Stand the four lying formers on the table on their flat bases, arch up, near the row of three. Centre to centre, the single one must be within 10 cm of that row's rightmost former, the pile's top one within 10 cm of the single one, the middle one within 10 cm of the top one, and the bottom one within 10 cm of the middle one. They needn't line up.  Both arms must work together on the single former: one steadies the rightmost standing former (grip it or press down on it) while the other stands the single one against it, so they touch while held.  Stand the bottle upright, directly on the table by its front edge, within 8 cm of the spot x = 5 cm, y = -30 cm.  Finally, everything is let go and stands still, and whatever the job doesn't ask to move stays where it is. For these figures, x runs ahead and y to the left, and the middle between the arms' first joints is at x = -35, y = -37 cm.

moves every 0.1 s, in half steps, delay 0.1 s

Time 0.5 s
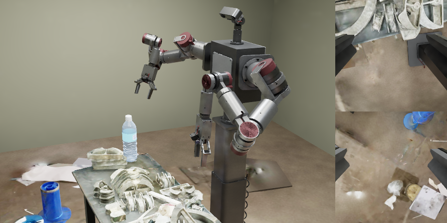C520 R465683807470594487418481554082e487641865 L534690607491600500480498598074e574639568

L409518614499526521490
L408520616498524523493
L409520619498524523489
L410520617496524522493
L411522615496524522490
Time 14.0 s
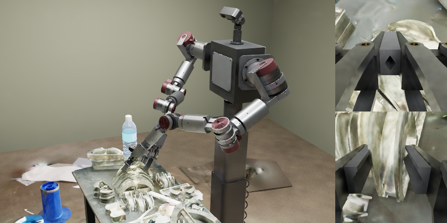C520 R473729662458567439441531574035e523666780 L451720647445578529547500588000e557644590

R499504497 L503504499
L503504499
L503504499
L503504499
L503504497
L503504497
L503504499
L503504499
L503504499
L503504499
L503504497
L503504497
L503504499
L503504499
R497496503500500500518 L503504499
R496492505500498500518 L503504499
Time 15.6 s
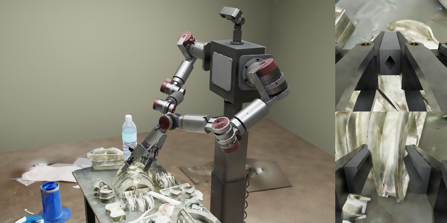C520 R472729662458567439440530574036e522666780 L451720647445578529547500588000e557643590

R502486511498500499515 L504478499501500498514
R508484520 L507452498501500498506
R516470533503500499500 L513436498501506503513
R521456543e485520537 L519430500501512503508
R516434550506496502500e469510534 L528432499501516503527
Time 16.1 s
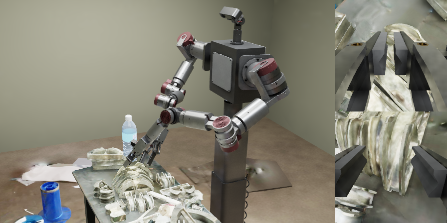C520 R475721665459566437438531572051e521668784 L455712648447579531550499587010e557640586

R507416551513490507500 L532426501503518503521
R501398551514488507505 L534428499505518504532
R497388550514486509505 L534426499504518506521
R495384549512486508506 L534428499504518506532
R495384549513486507500 L534428499504518506521
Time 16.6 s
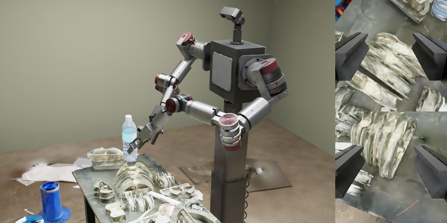C520 R478697678462571441428518568055e512666787 L464693649451576543565499576055e561634576

R491394554513488507500e442450479 L528442499503512503523
R484404558513488507500 L520456498503508503512
R472424568511488506500 L509476499501506503508
R465440575509492505500 L503492499
R454466588507494505500e468494529
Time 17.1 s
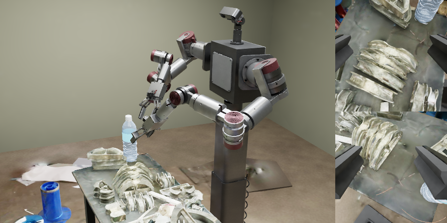C520 R475674694465575444419506559057e498656785 L470682649453573549572500569081e564630571

R446478593506494502500e473506546
R441496600504498499500
R438500603504498501500
R449506586
R461506563504500499500
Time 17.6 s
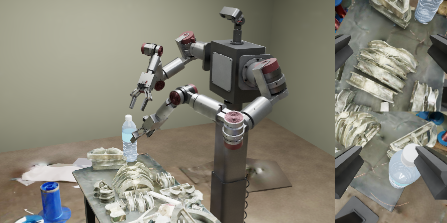C520 R461669717466576445416501554057e490656797 L470682649453573549572500569081e564630571

R482504532
R493500513
R499500502
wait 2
R491522490
R482540479
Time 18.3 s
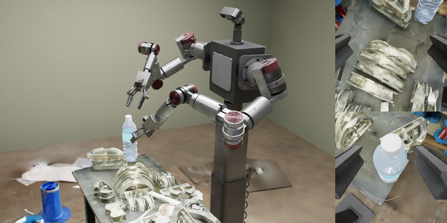C520 R457670723466577446415499553057e488656802 L470682649453573549572500569081e564630571

R483544477
R485540478
R486536480
R486534480
R493520489498502499460
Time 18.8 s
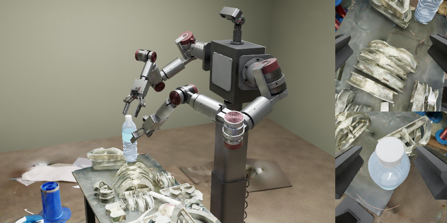C520 R453679717466577446415499553057e491660804 L470682649453573549572500569081e564630571

R499508497498502499460
R500504500501500498460
R500502500501500498468e507502492
R500500500500502500468e506504494
R502502501500502500468
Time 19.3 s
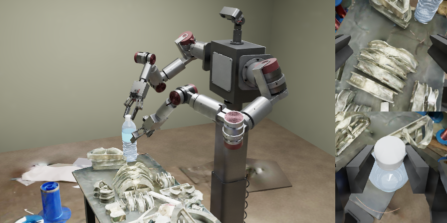C520 R452681716466577446415500553033e492661803 L470682649453573549572500569081e564630571

hold
hold
hold
R503482499
R506464496
R522466480
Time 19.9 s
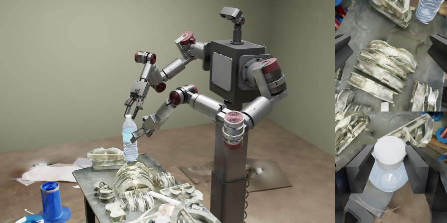C520 R453680716466578447416500554033e492660802 L470682649453573549572500569081e564630571

R539476467
R558488455
R570494446
R576496442
R578496443e550502441
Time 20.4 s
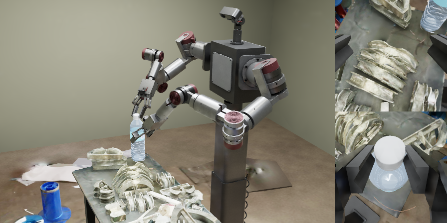C520 R466676707466578447416500554033e496658791 L470682649453573549572500569081e564630571

R578496443e555500441
R580498441
R569500442
R561500441
R548502441
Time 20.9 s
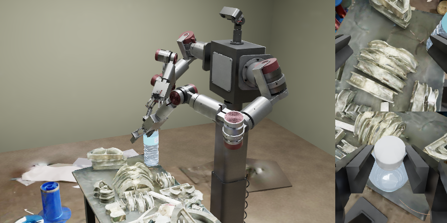C520 R484676692466578447416500554033e507656778 L470682649453573549572500569081e564630571

R538502439
R529504442
R521506446
R515512463
R510516478
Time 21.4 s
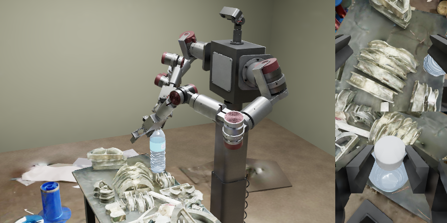C520 R491678678466578447416500554033e513653771 L470682649453573549572500569081e564630571

R503520491
R501522498
R500514500
R502504501
hold
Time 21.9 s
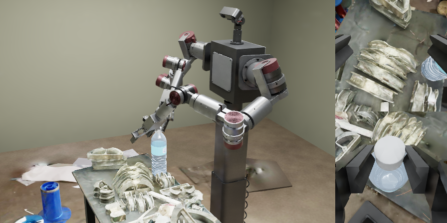C520 R493681676466577446415500553033e515654771 L470682649453573549572500569081e564630571

hold
R500500500500500500528
R500500500500500500528
R502488505500500500524
R505474510500500500506
R503458520498506495500
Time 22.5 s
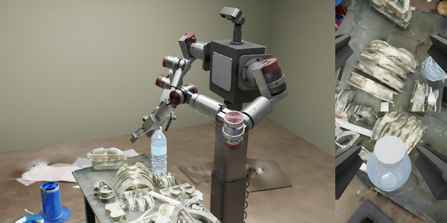C520 R493680677466578447415500553059e515654771 L470682649453573549572500569081e564630571

R501448528494510492500
R471466545481532474494
R442488562471556456494
R421512574469568444488e483538549
R413518573466572439492e483536553
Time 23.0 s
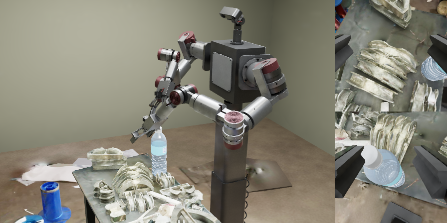C520 R486672687469577444439529574053e513656773 L470682649453573549572500569081e564630571

R405530564468572440489
R407540552469572438493
R410552534471568439492
R410562521473566439495e494514530
R408570508474566440494e485508524
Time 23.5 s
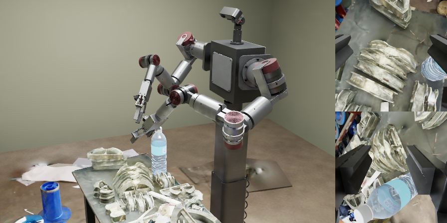C520 R462680700474576440521565573038e513662782 L470682649453573549572500569081e564630571

R402574501476562443500
R406576496476562443494
R407576493476562441500
R407574493478562441494
R405570492479562440500
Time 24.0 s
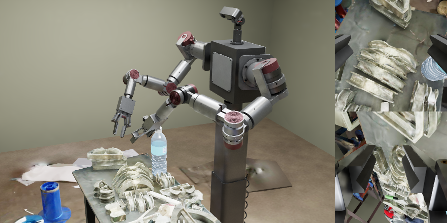C520 R437701699480575436586545526030e507659784 L470682649453573549572500569081e564630571

R424554494482548454500e434458513
R440534496488534468500e441462517
R466516501495518483500
R487500502
hold
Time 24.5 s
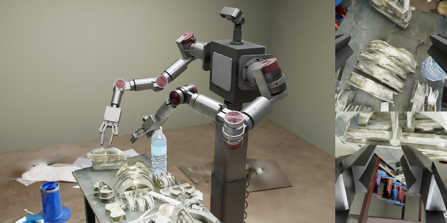C520 R422712698483574435598516491027e495651786 L470682649453573549572500569081e564630571

hold
hold
R503518499499500496500
R505538498498502493500
R503540497
R501536496
